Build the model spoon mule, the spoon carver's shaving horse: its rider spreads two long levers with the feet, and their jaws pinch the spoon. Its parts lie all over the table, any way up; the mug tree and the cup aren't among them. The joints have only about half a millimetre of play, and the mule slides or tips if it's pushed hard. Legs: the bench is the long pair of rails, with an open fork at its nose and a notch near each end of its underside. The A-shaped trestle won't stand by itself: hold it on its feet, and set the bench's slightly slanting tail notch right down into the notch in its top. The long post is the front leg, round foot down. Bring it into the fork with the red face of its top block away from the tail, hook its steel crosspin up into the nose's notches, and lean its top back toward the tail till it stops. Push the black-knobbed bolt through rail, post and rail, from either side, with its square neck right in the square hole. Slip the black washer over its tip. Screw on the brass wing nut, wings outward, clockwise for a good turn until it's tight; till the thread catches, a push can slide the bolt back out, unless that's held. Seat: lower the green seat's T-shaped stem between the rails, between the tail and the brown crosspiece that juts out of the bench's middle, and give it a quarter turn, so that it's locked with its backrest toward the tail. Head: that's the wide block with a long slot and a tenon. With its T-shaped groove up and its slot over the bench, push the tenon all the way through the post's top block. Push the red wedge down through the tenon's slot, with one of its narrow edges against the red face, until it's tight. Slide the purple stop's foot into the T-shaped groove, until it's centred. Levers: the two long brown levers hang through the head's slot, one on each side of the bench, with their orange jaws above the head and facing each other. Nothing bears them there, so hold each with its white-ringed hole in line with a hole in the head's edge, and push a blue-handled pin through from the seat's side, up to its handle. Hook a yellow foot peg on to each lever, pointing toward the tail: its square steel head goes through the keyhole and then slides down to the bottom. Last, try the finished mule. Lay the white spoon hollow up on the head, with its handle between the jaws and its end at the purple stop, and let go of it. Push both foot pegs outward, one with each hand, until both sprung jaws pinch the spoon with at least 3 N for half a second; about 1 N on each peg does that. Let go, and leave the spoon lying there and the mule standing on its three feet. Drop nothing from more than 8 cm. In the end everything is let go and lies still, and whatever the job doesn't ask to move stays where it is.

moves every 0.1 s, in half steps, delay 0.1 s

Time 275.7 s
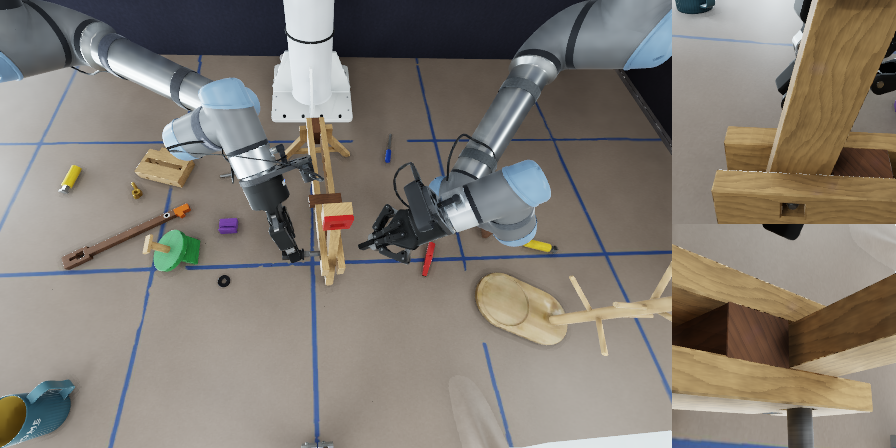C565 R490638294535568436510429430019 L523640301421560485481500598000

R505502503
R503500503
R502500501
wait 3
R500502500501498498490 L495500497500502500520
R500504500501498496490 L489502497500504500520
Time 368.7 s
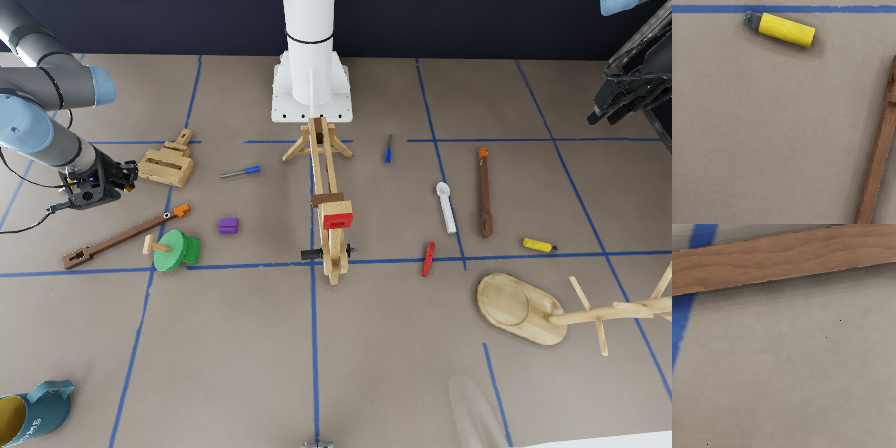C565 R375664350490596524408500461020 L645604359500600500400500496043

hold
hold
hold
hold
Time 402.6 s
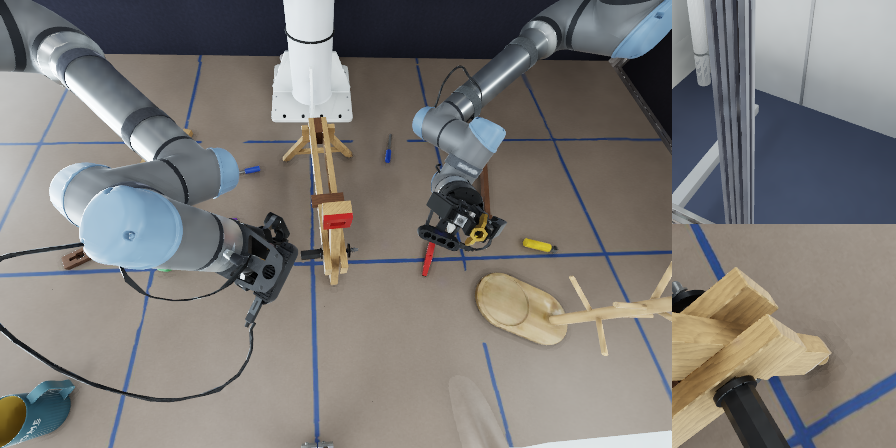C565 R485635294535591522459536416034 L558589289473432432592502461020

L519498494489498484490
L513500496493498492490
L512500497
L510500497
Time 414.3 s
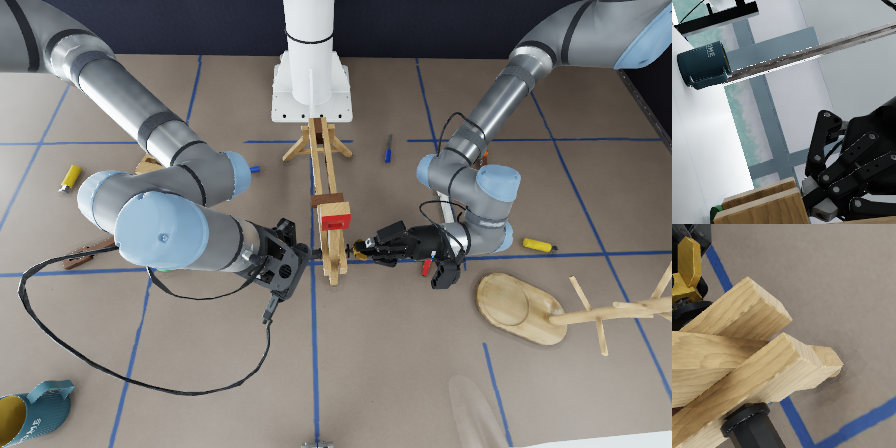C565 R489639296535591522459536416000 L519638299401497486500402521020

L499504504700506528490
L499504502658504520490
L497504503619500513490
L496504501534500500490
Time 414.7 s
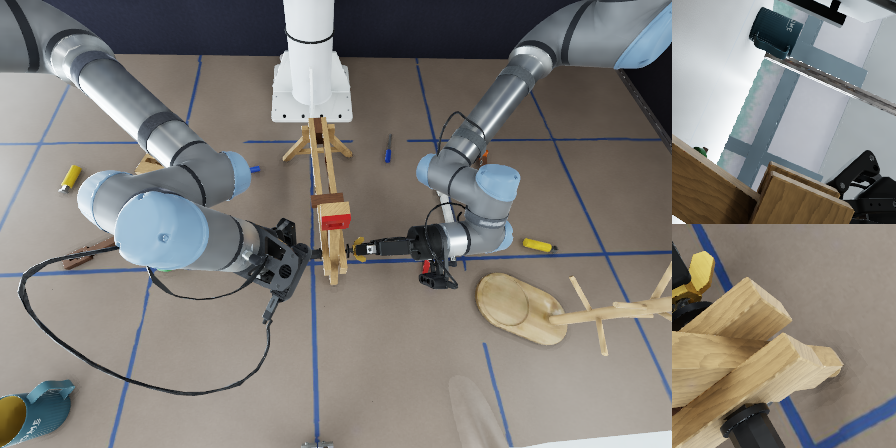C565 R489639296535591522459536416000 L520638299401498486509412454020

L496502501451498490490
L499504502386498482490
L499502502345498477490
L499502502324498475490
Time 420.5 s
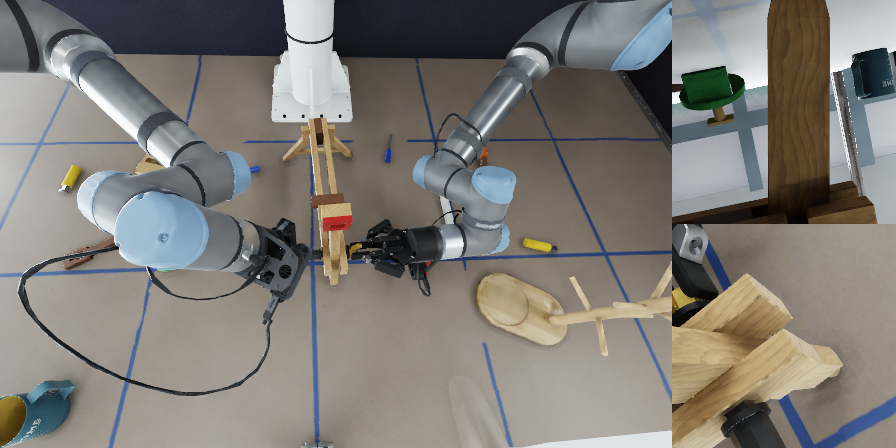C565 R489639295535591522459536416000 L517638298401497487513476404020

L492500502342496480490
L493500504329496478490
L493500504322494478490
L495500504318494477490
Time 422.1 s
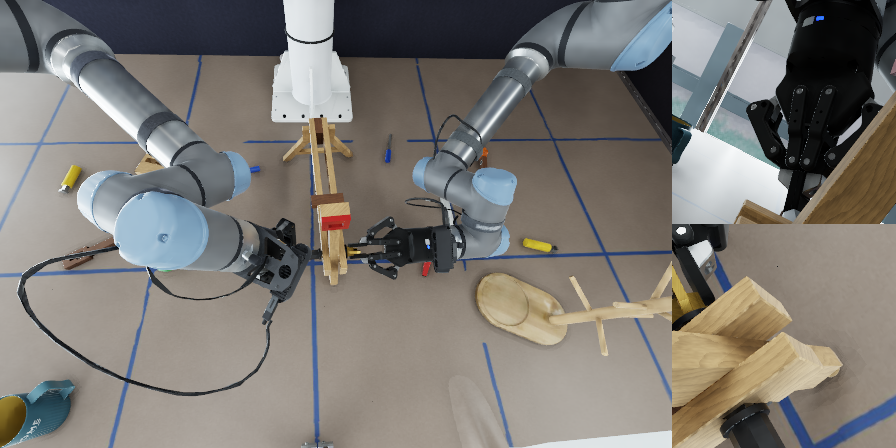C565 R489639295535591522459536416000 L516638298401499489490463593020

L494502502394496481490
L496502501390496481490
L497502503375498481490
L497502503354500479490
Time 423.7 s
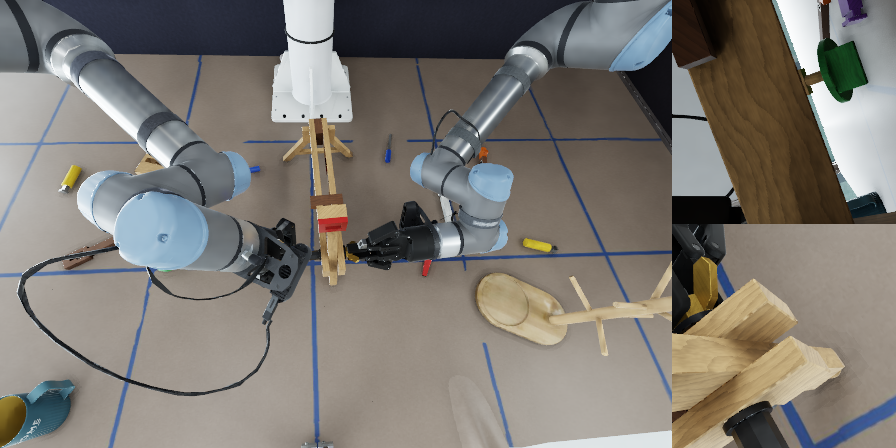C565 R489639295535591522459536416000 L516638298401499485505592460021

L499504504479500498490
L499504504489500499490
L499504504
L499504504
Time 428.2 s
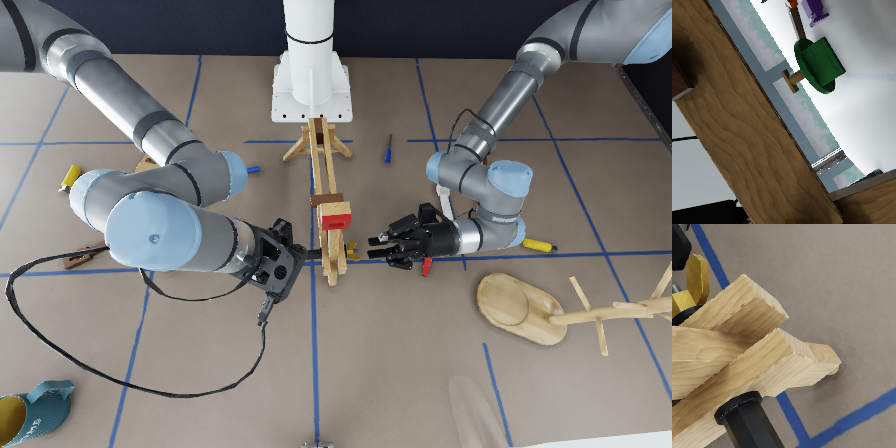C565 R486637295535591522459536416000 L527638300401499485507584447032

R452452487
R473472493
R487486498
R494492500
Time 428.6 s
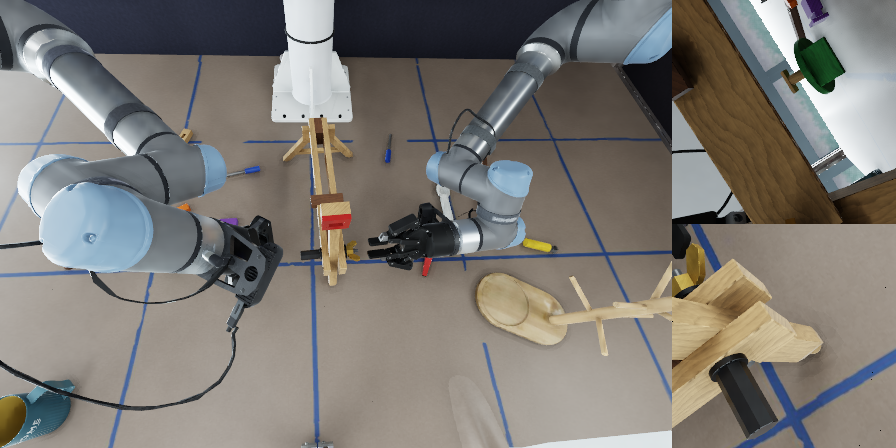C565 R480631292535591522459536416000 L527639300401499485507584447032

R498496501
hold
hold
R504502501
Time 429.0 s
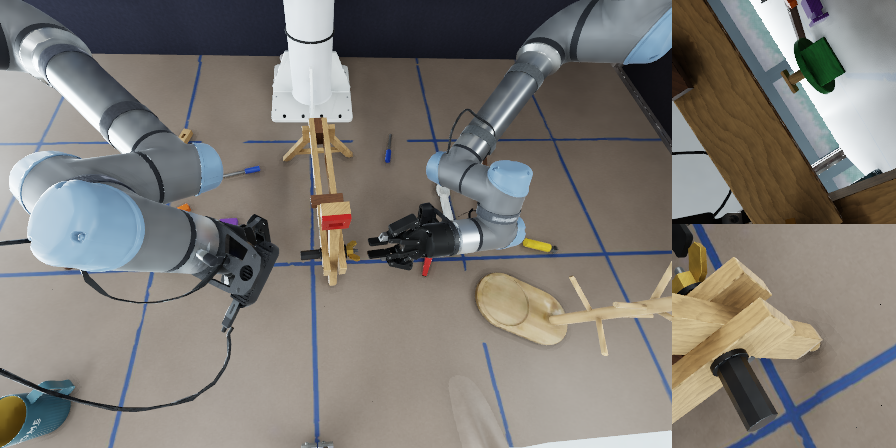C565 R479630292535591522459536416000 L527638300401499485507584447032

R502502501
R502502501
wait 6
R492504500499498502500
R468514499492494507500
R429528500484486515500
R382544504476476524500
R332552510469466534500
R289554521465456544500
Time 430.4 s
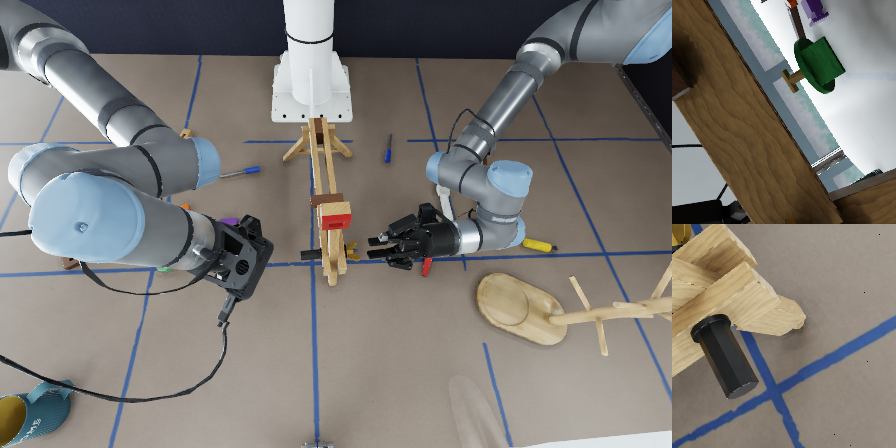C565 R472633292529594518462529412000 L527638300401499485507584447032

R251546532465446552500
R298532531475456543500
R282518540479452548500
R273504549484448551500
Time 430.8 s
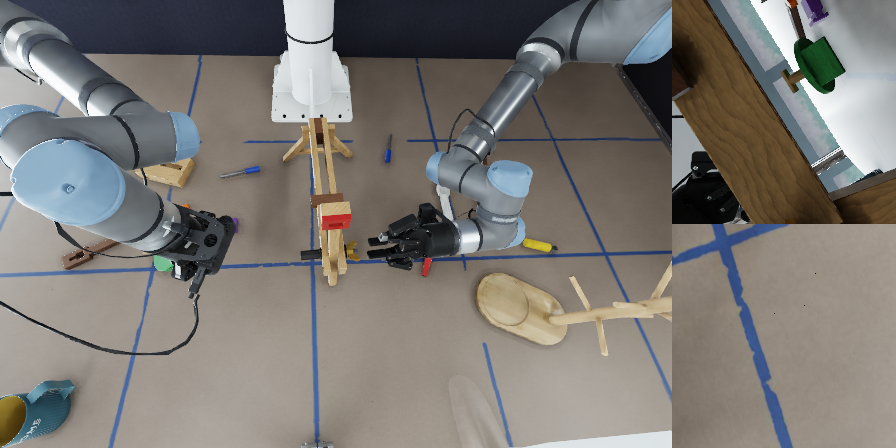C565 R447639295508599508476510403000 L527638300401499485507584447032

R261492559487444556500
R262480563491444555500
R289472561496450551500
R335472549499462540500
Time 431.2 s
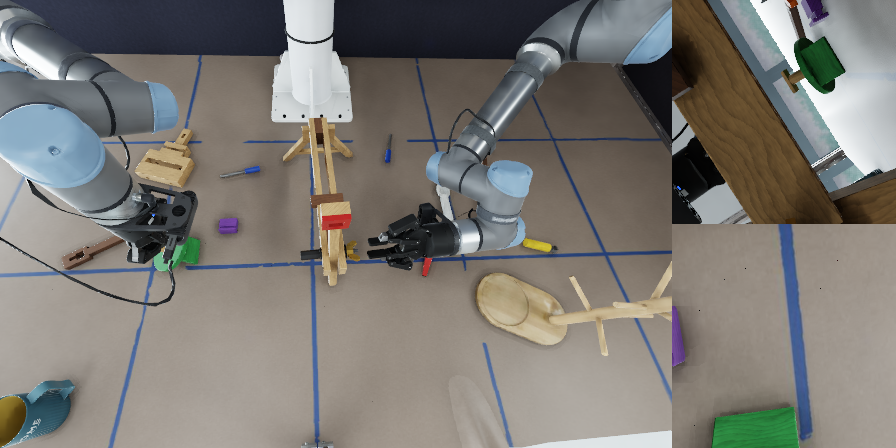C565 R420639301486599501497501400000 L527638300401499485507584447032

R391480534500474527500
R435486521500486515500
R466492512500492508500
R481496506
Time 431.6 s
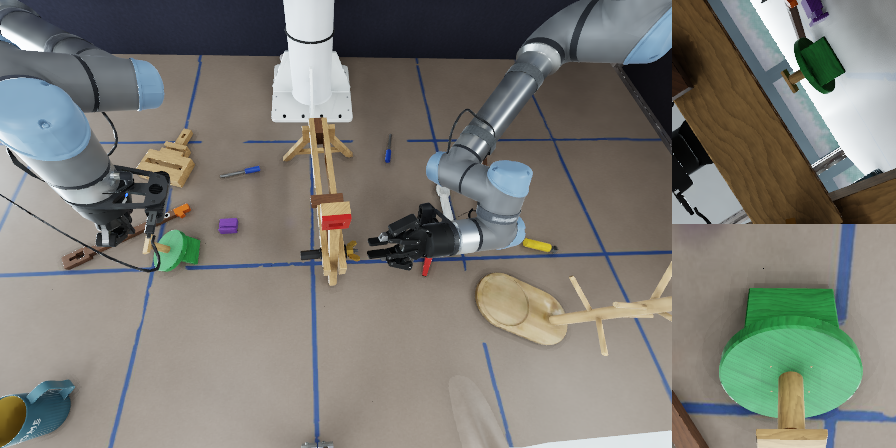C565 R405636306473596498510501400000 L527638300401499485507584447032

R490498503
R492500502
R496500501
hold
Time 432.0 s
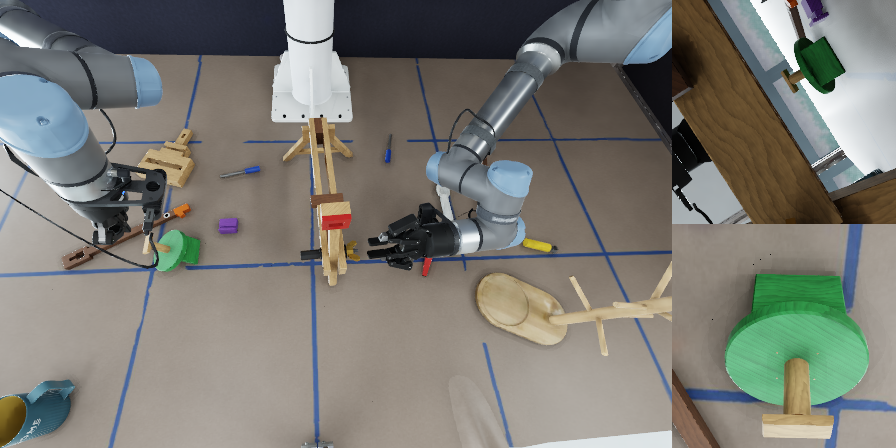C565 R403636306472596498511501401000 L527638300401499485507584447032

hold
hold
hold
R500500500500500500540
R500500500500500500540
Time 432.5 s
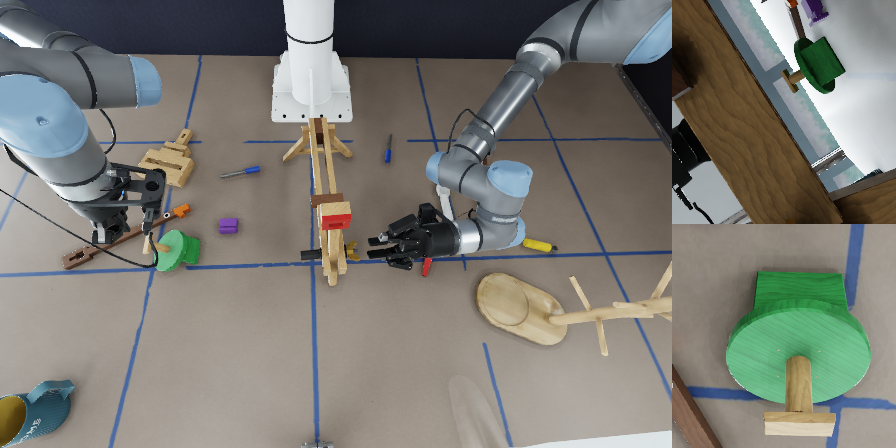C565 R403636307472596498511501401000 L527638300401499485507584447032

R500500500500500500540
R500500500500500500540
R500500500500500500540
R500500500500500500540
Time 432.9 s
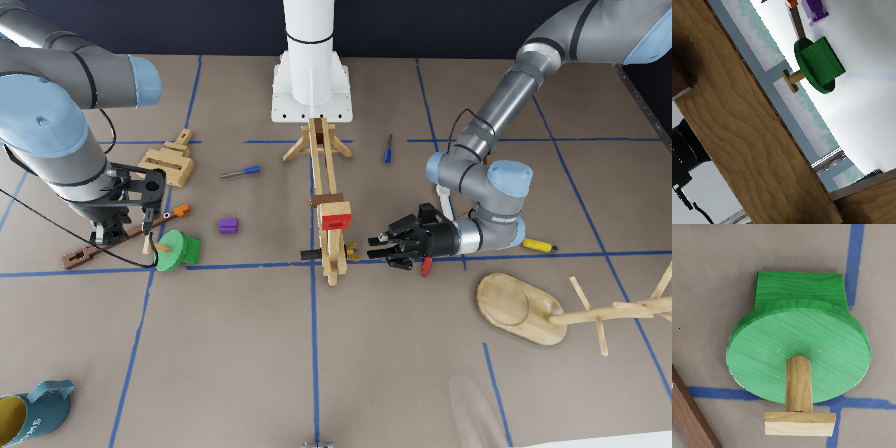C565 R403636307472596498511501401036 L527638300401499485507584447032

R500500500500500500540
R500500500500500500540
R500500500500500500527
R500500500500500500512
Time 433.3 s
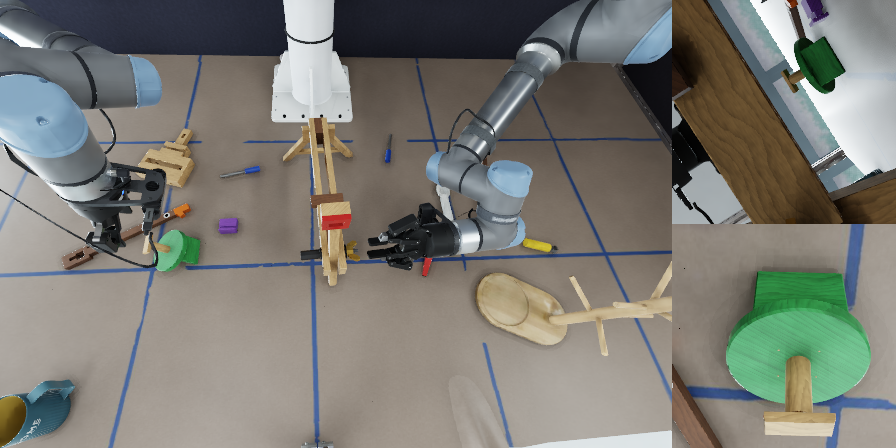C565 R403636307472596498511501401075 L527638300401499485507584447032

hold
hold
hold
hold
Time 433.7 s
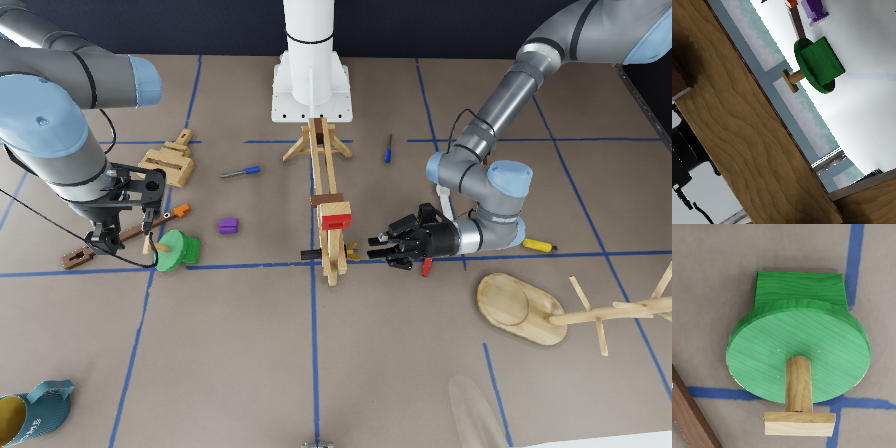C565 R403636307472596498511501401082 L527638300401499485507584447032

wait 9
R526536496
R582618496500502500500
R638698507498504499500
R626680509
R620676518
R582620517
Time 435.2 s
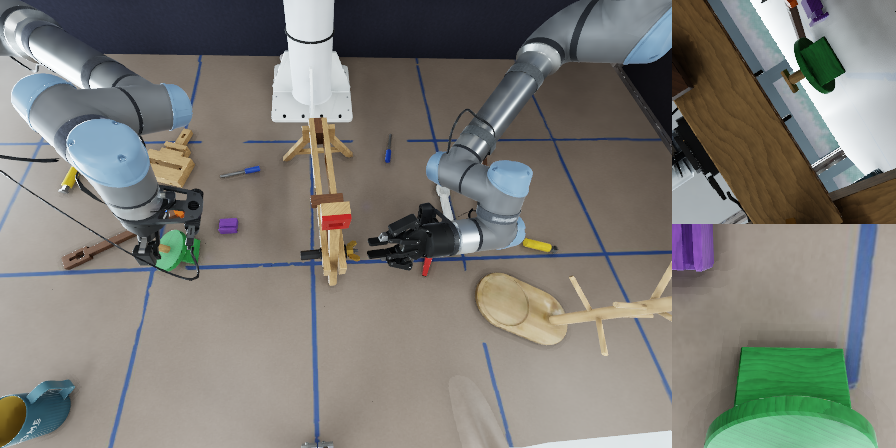C565 R415653306472596498510500400082 L527638300401499485507584447032

R552578512
R529544508
R516522504
R509510502
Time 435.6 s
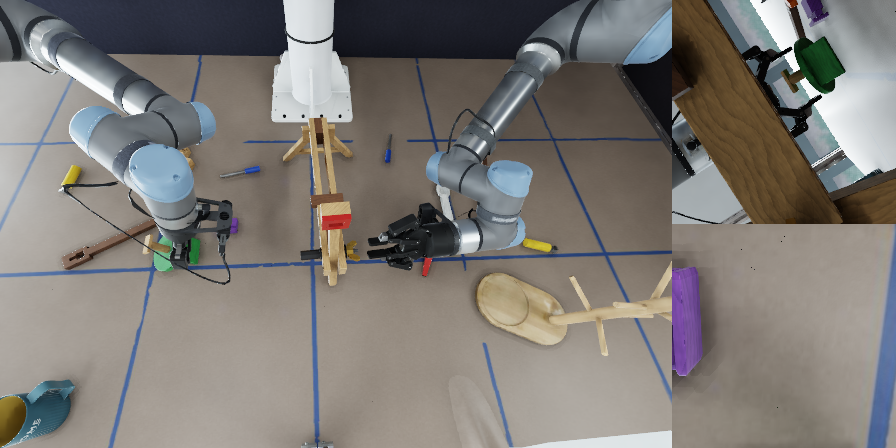C565 R422665308472596497509500400082 L527638300401499485507584447032

R504504501
hold
hold
hold
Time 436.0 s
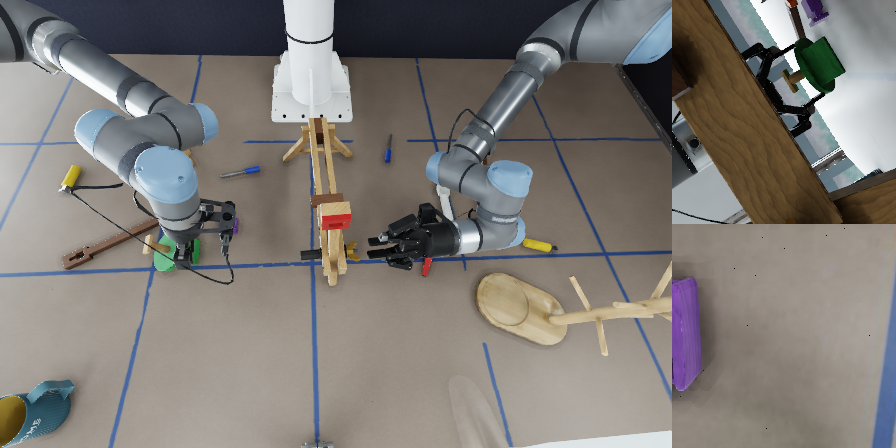C565 R423666308472596497509500400082 L527638300401499485507584447032

hold
R498504499
R496510499
R494518500
R491526498
R489532499
R487536500
R485538500
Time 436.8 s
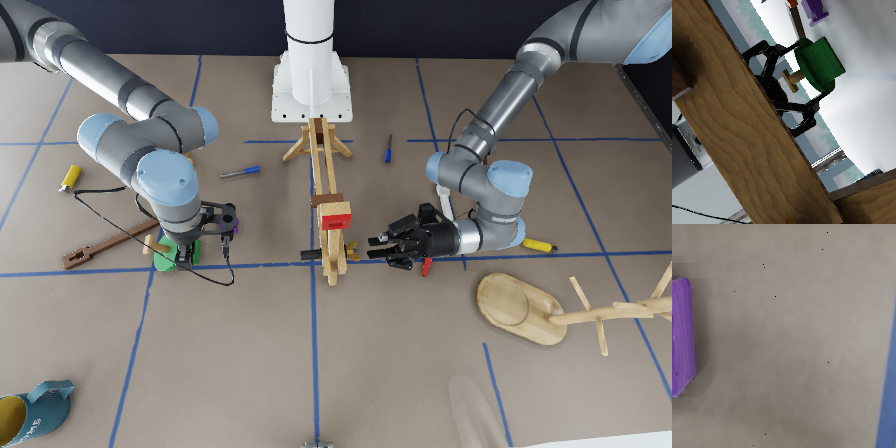C565 R423668308472596497509500400082 L527638300401499485507584447032

R485540500
R487534500
R490528501
R492522500
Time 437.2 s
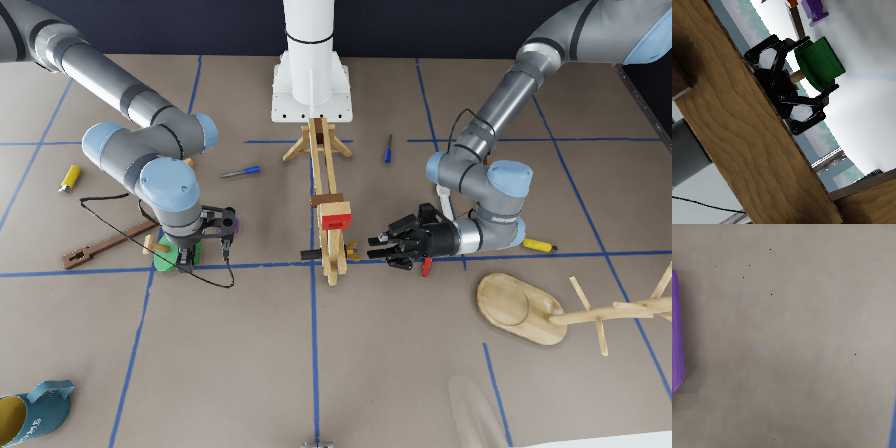C565 R421672308472596497509500400082 L527638300401499485507584447032

R492516500
R494512500
R494508502
R496506501502500499460
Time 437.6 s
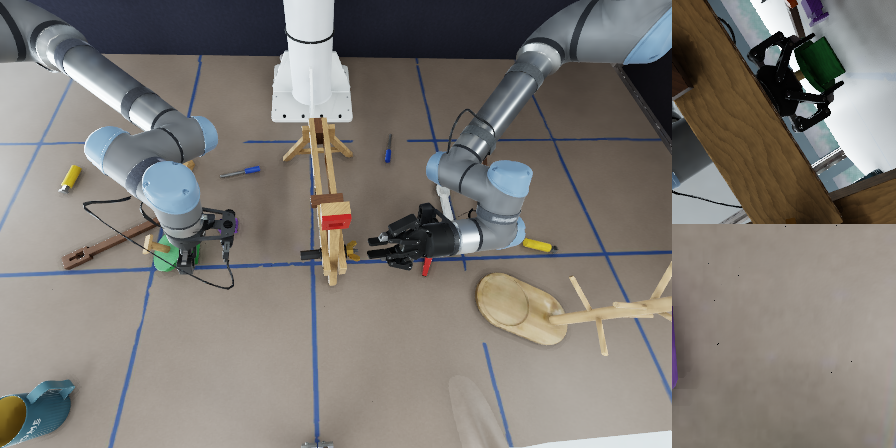C565 R421674308472596497509500400082 L527638300401499485507584447032

R496504501502500499460
R496502501502500499460
hold
R496500499500500500460
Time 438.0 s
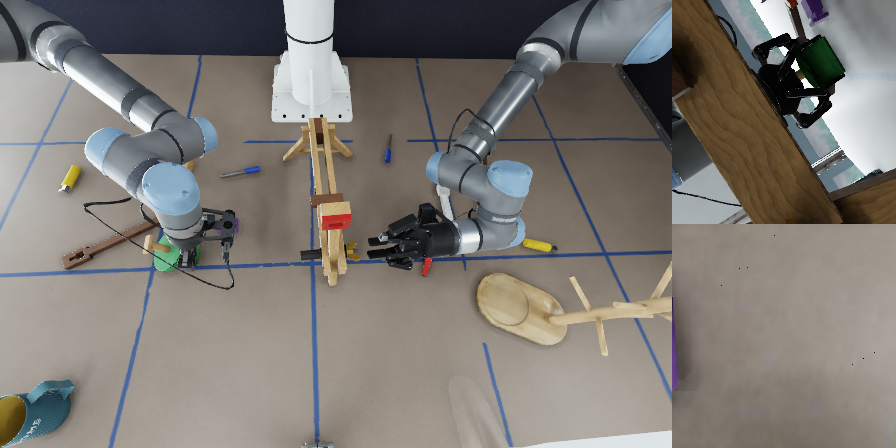C565 R421675308472596498509500400065 L527638300401499485507584447032

R496500499500502500460
R496500499501502502460
R498500499499502502460
hold
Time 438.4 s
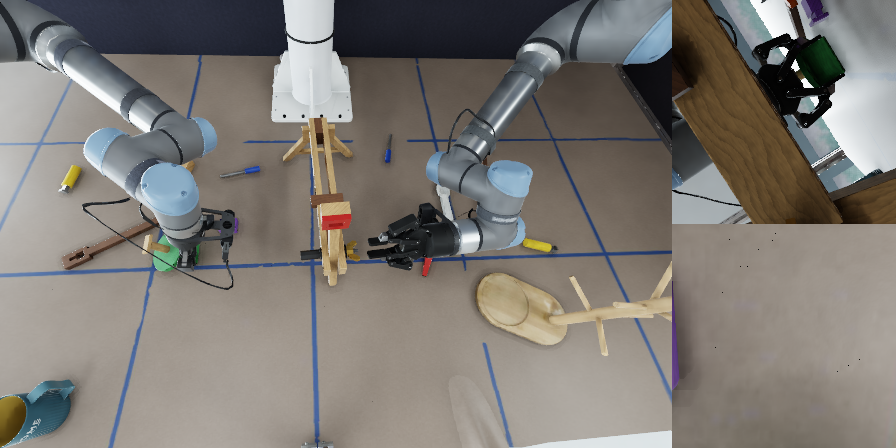C565 R421675308473596498509500400065 L527638300401499485507584447032

hold
hold
hold
R502494501
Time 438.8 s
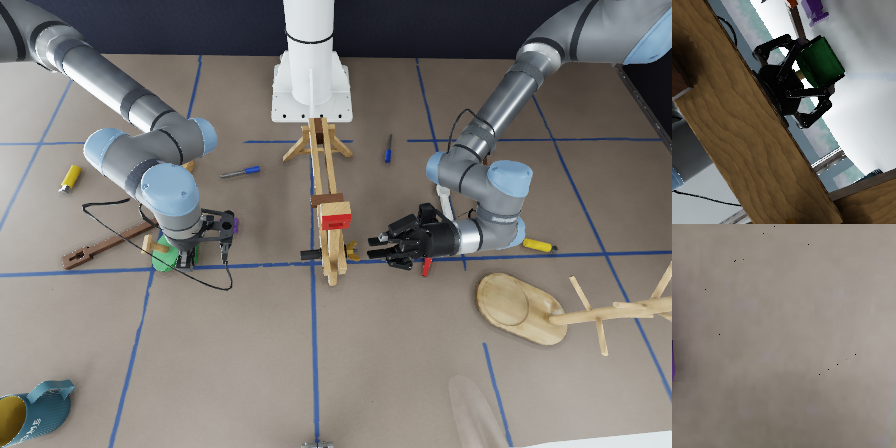C565 R420675308472596498509500400065 L527638300401499485507584447032

R502486501
R504476501
R506468500
R504462501
R504456499
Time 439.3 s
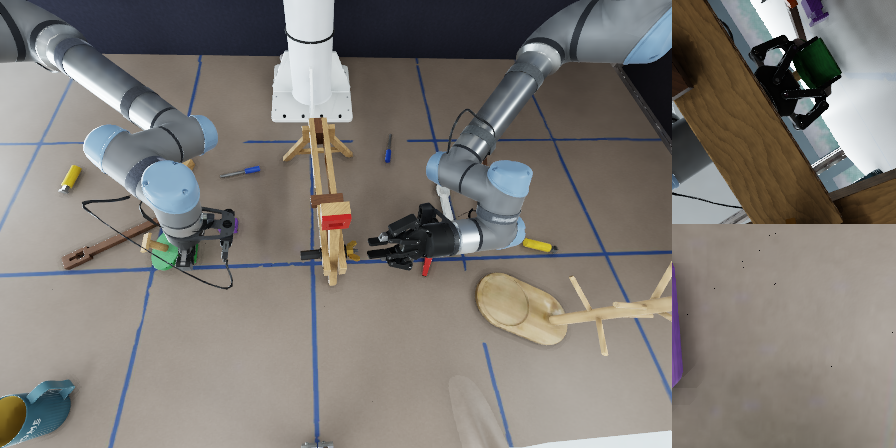C565 R420673308471596498509500400065 L527638300401499485507584447032

R504458499
R504460499
R501464498
R501468498
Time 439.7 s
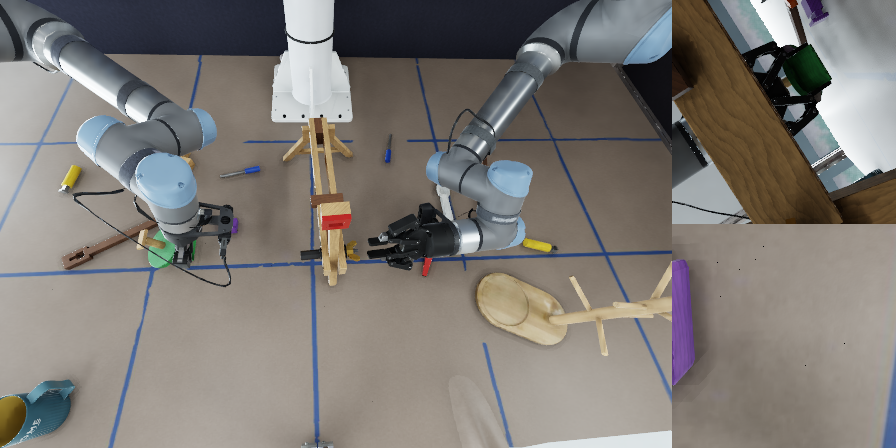C565 R421669308471596498509500400065 L527638300401499485507584447032

R501476498
R501484498
R501490498
R501494498
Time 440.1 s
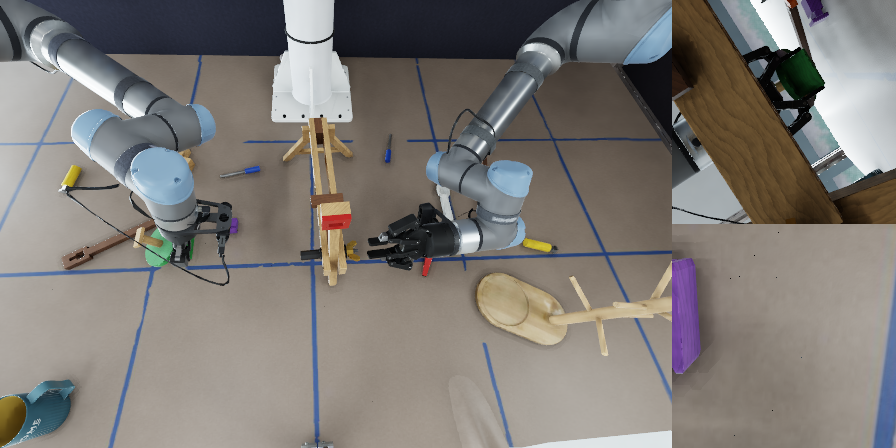C565 R421666308471596498509500400065 L527638300401499485507584447032

R501494498
R501494498
R501496498
hold
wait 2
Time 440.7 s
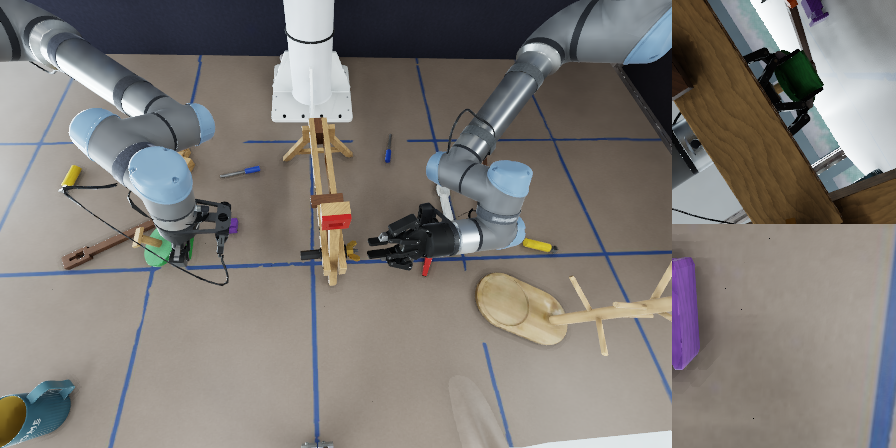C565 R421665308472596498509500400065 L527638300401499485507584447032

hold
R504500499499498498490
R512500497498498494490
R523500493494496487490
R536498487492496479490
R549496483488496472490
R565492481483494465490
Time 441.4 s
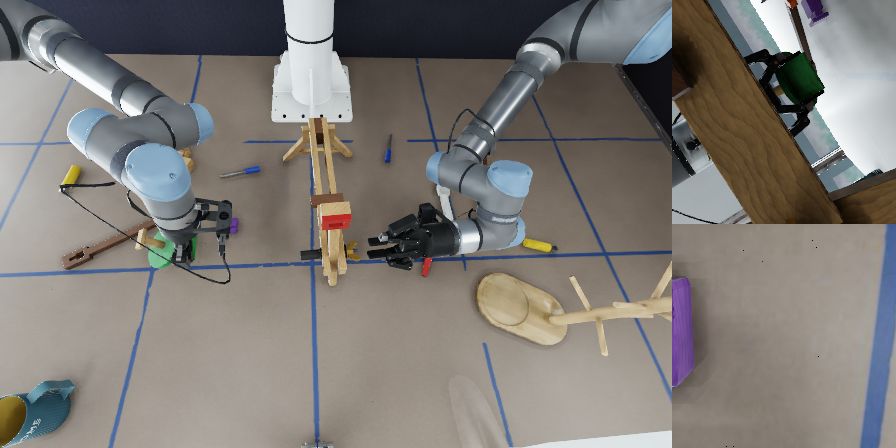C565 R424665307476597495510498401065 L527638300401499485507584447032

R580484480481492458490
R592474481479490450490
R602460486477488444490
R608446493477486438490
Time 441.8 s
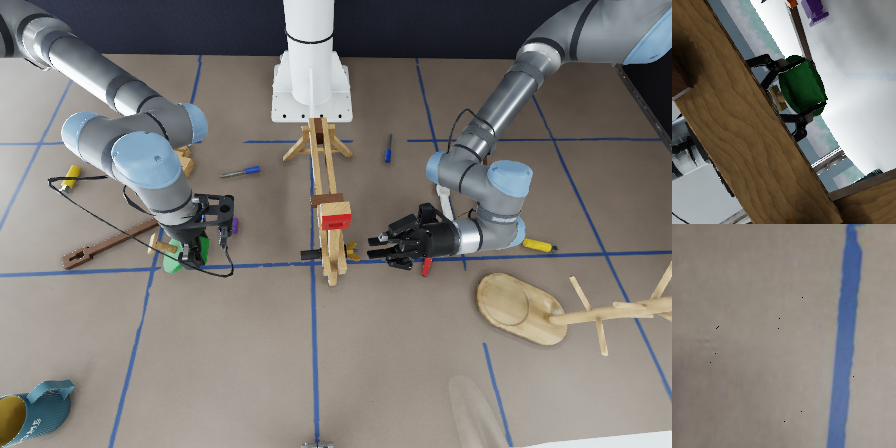C565 R433663304493599487512488401065 L527638300401499485507584447032

R611432500476486434490
R610416511478484432490
R605402523479482429490
R600388535479480429490
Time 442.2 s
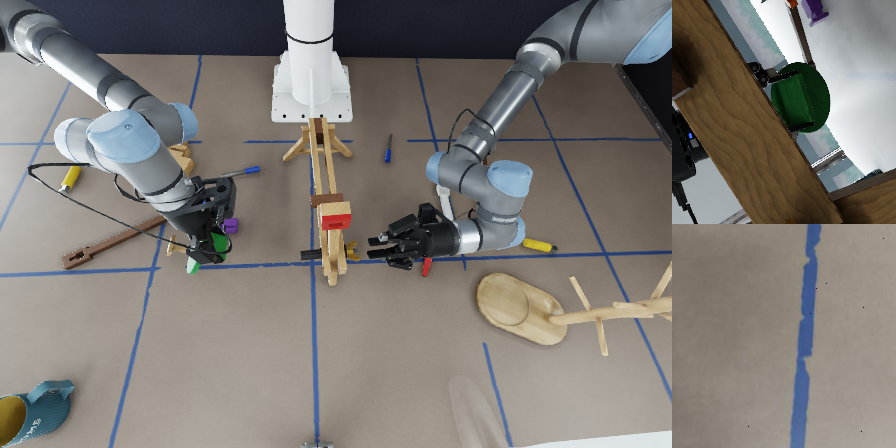C565 R447655304521595478513475404065 L527638300401499485507584447032

R590378548481478429490
R578370558483478428490
R566366568486476431490
R552364576486476433490
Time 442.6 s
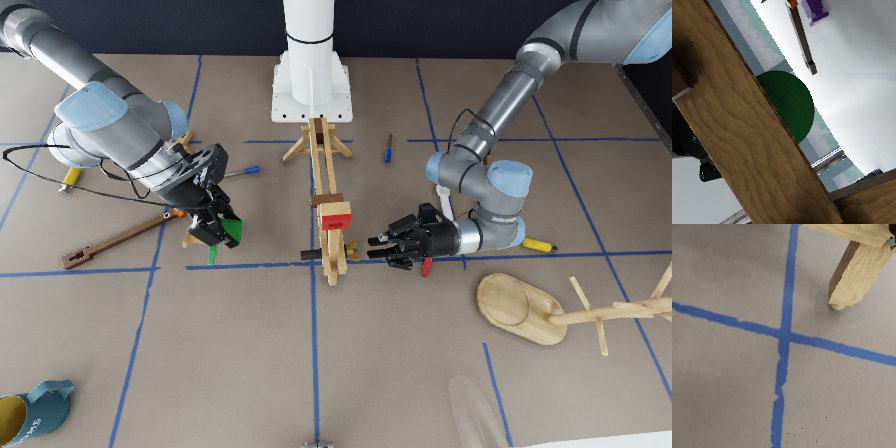C565 R459641309550582473512463408065 L527638300401499485507584447032

R539366580487476437490
R525374582489476443490
R513384580491478448490
R506396575493480454490
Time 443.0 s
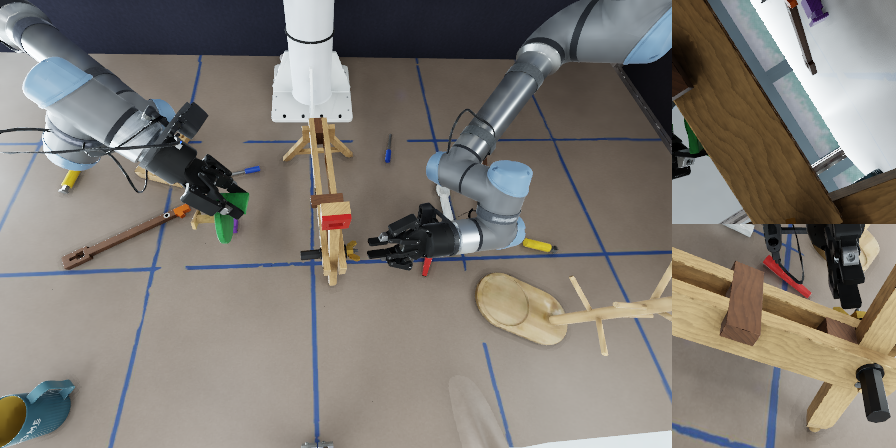C565 R465625318573564476510455411065 L527638300401499485507584447032

R499412567495482462490
R496430556495486470490
R496450541498490478490
R495468526498494486490
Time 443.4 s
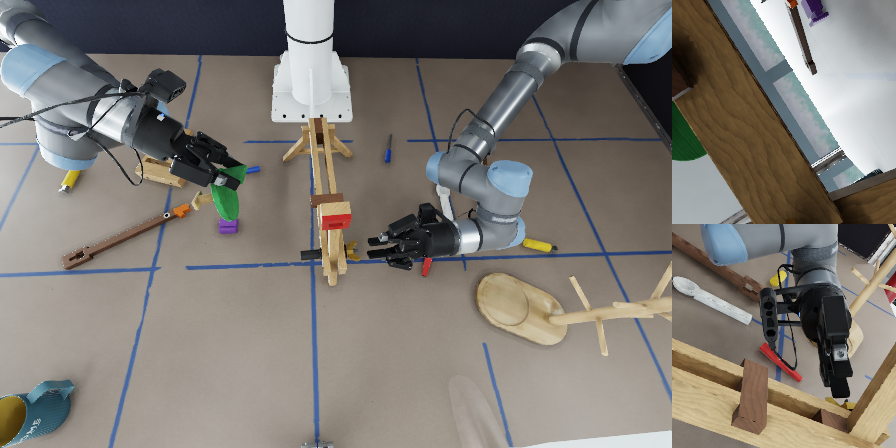C565 R465614326584550480509450414065 L527638300401499485507584447032

R496482516500496492490
R498492509
R499498504
hold
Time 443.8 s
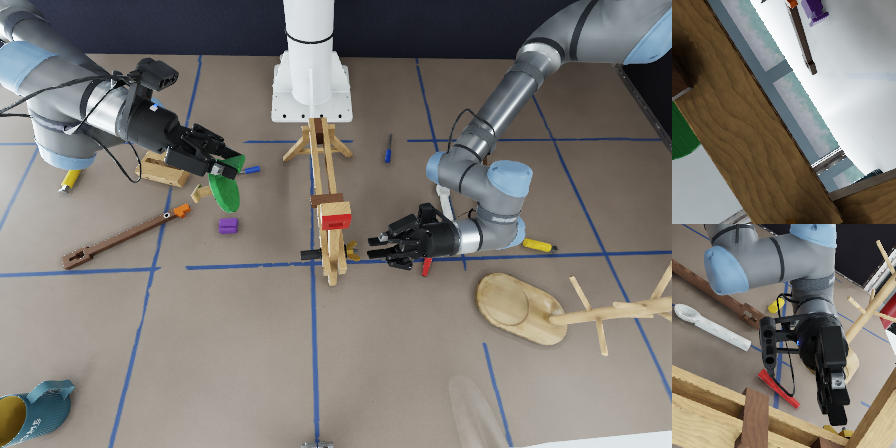C565 R465610328587546482509449414065 L527638300401499485507584447032

hold
hold
R498504499
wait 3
R510500499499500498490
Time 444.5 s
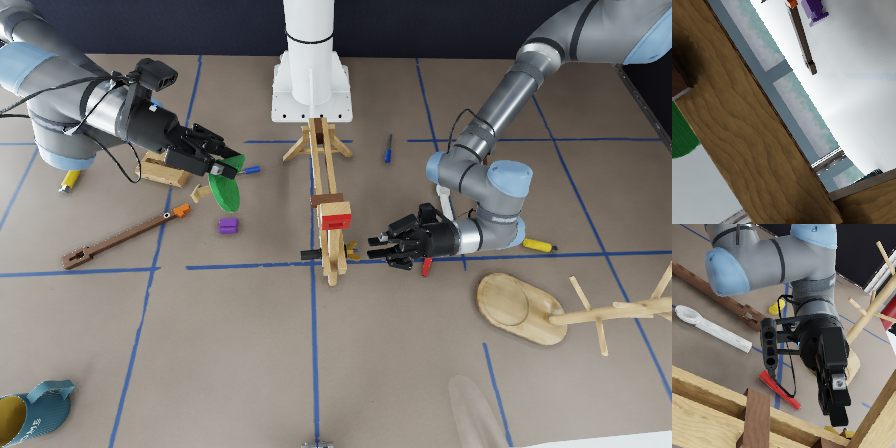C565 R465611328587546482508450414065 L527638300401499485507584447032

R537498497498496492490
R579496497497490482490
R628492502495484470490
R670484510496478457490
R702472521495474449490
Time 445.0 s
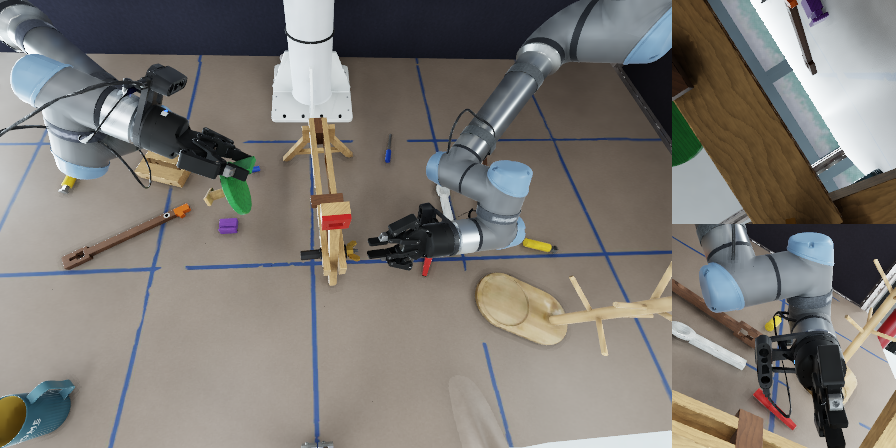C565 R472610328590540484508448415065 L527638300401499485507584447032

R722458536497472442490
R726446550499470440490
R716436561501470439490
R693430566502472443490
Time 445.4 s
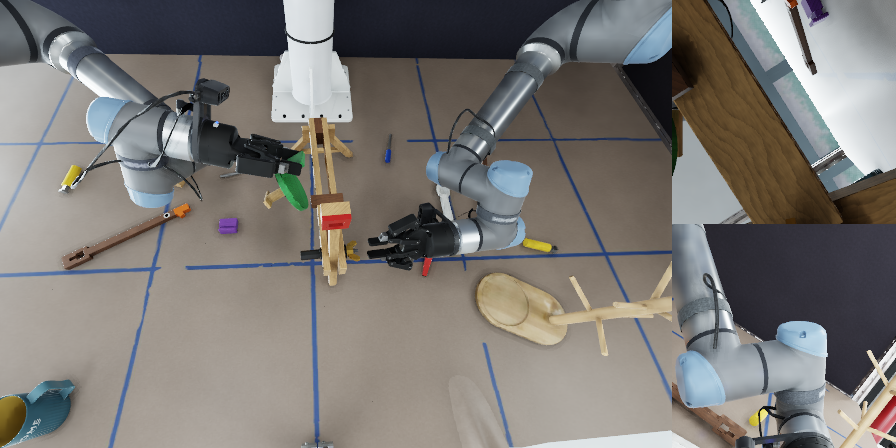C565 R497607331598518494505445416065 L527638300401499485507584447032

R661434563502476451490
R618446553501482462490
R578462537501488475490
R545476524502494485490
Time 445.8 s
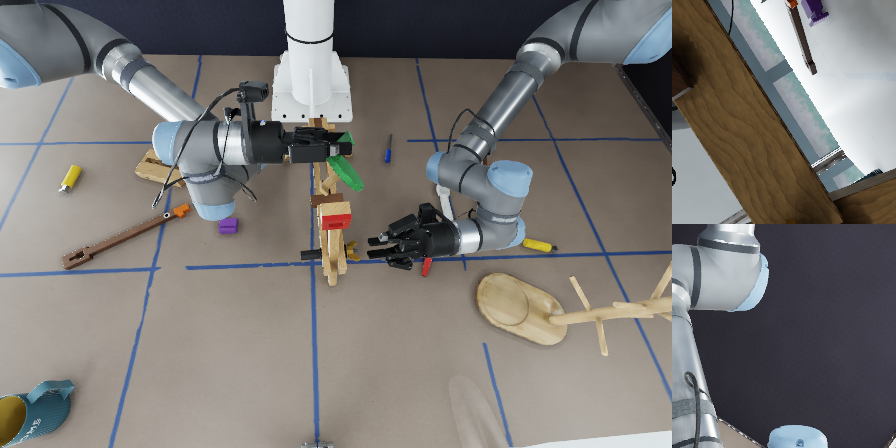C565 R517599337600498505503445417065 L527638300401499485507584447032

R525486515502496491490
R514492511
R508496506
R506496505
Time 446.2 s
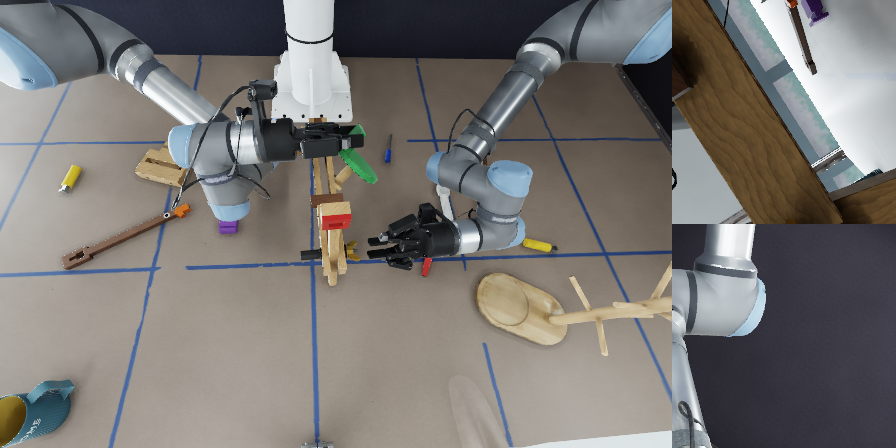C565 R521597339600493507502445416065 L527638300401499485507584447032

R506498505
R503498503
hold
hold
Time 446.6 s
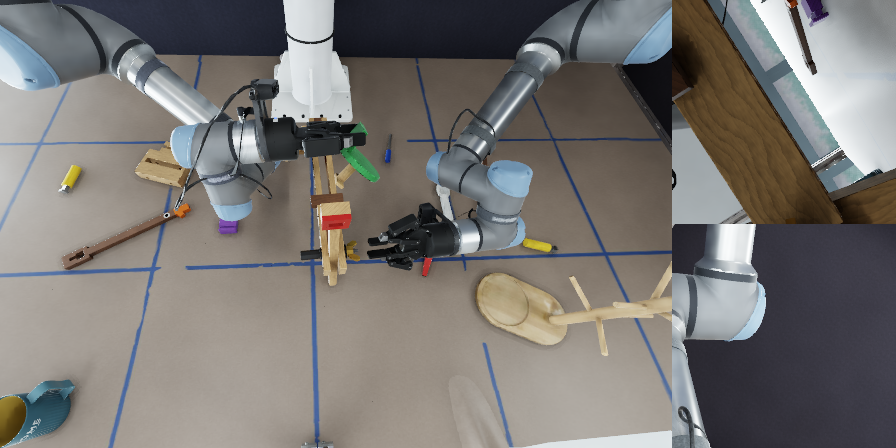C565 R522597340599492507502445416065 L527638300401499485507584447032

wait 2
L501492496501500504500
L508470483505494511500
L517436466509488522500
L533394444515480535500
L554348428521474550500
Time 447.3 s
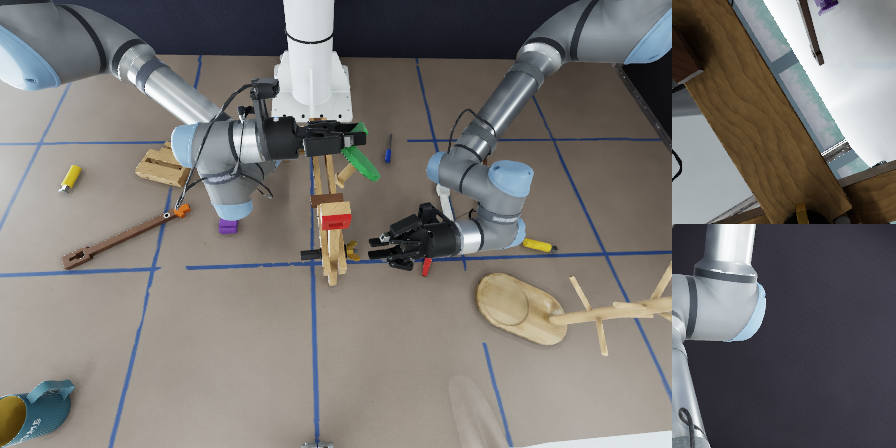C565 R522597340599492507502446416065 L527635298402495483505586449032

L577306415526470565500
L605268410530468581500
L590312430524476566500
L612294435527480577500
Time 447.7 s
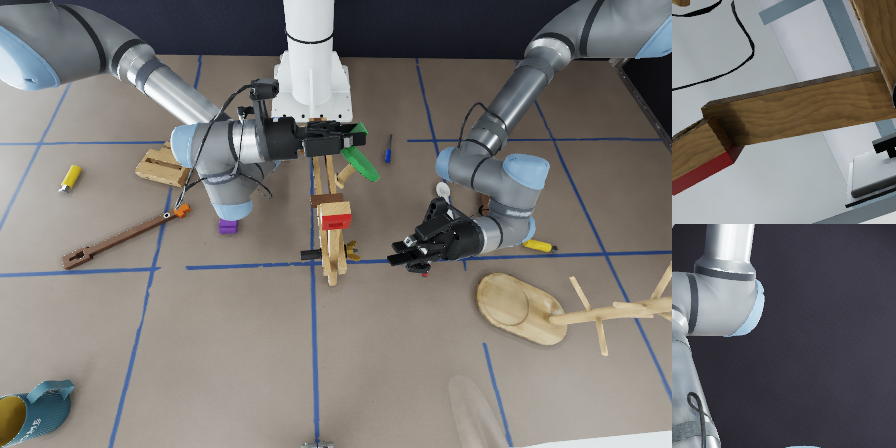C565 R522597340599492507502446416065 L535614288409474469489590457032

L637280442528484588500
L614324456523488570500
L645306461525492582500
L668298469525496593500
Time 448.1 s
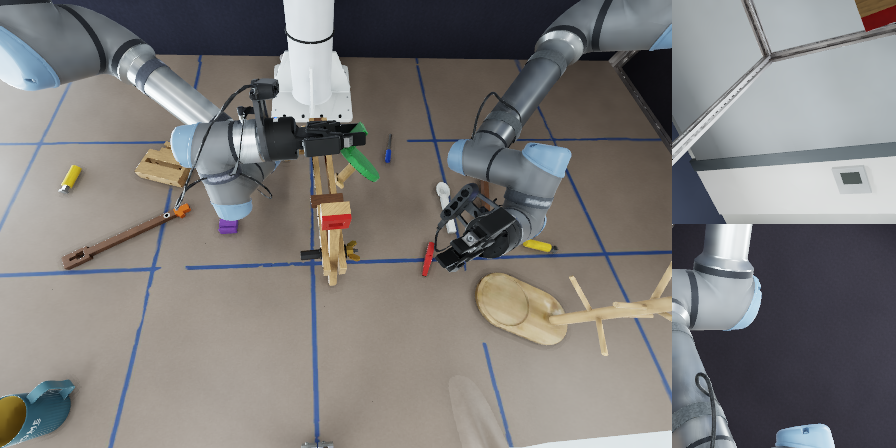C565 R522597340599492507502445416065 L549590281424450458463586465032

L639340477518498576500
L662332485519502586500
L677336493517508591500
L694336501516512597500
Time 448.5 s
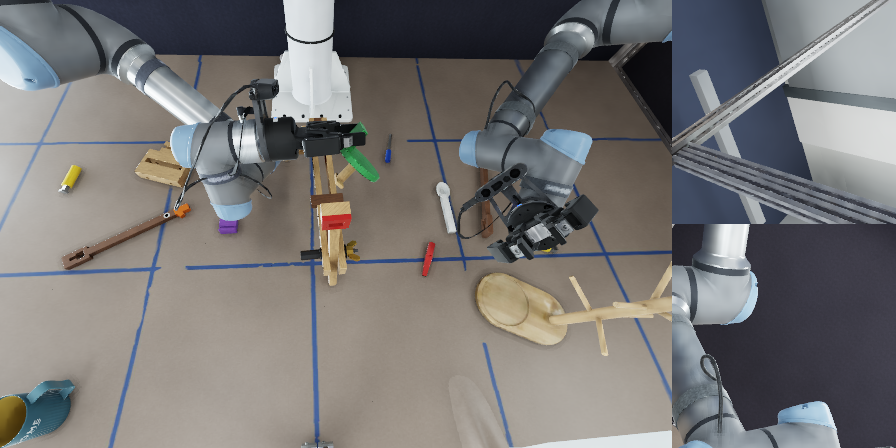C565 R522597340599492507502445416065 L567569278445432452436571472032

L698346506515514598500
L685368512510516591500
L658396511508516577500
L618428511504512557500
